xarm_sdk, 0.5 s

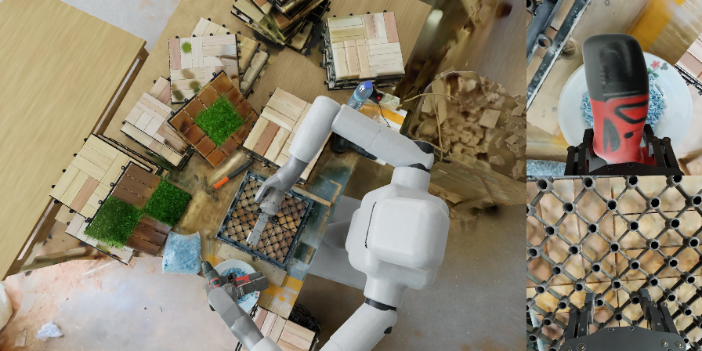R 371 50 95, 2 21 -98, 99 -14 -1, 53. L 406 318 118, -8 -5 -100, -53 85 1, 56. Camera 364 106 1470, 5 -16 -99, -96 -29 0
right.set_servo_cartesian([371.1, 49.6, 94.8, -179.6, -12.1, 81.8])
right.set_gripper_position(617)
left.set_servo_cartesian([405.6, 318.0, 117.9, 179.7, -5.3, -147.8])
left.set_gripper_position(660)

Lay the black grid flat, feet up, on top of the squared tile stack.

right.set_servo_cartesian([371.8, 23.7, 155.0, -179.9, -12.0, 82.1])
right.set_gripper_position(145)
left.set_servo_cartesian([405.4, 318.1, 117.8, 179.7, -5.4, -147.8])
left.set_gripper_position(177)
